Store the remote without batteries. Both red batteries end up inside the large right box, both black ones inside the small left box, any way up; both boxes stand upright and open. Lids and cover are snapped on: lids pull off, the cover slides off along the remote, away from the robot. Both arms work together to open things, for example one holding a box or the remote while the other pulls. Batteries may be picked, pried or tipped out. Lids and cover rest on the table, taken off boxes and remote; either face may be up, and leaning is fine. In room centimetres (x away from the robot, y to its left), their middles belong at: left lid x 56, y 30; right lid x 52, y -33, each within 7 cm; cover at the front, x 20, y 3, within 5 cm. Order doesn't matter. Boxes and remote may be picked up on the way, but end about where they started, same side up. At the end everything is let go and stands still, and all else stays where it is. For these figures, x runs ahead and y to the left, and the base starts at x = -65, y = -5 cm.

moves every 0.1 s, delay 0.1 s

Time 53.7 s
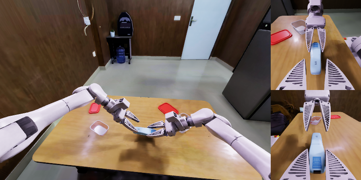C535 R521656357417554513516501599053e596595263 L504647360570571488484499401067e404560299 E500536

L503500501
R499502499
R500502498
hold
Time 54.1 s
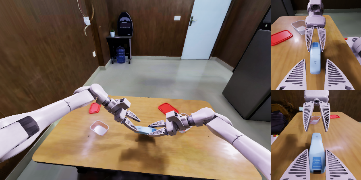C535 R522656358417555513516501599053e598594264 L505647361570571488484500401067e405560299 E500536

hold
R498499500
hold
hold
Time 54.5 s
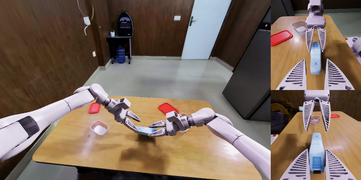C535 R522657358417555513516501599053e598593263 L505647361570570489484500401067e405560299 E500536

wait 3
L503506500
L507511499
L510516498
L511521497e509501507
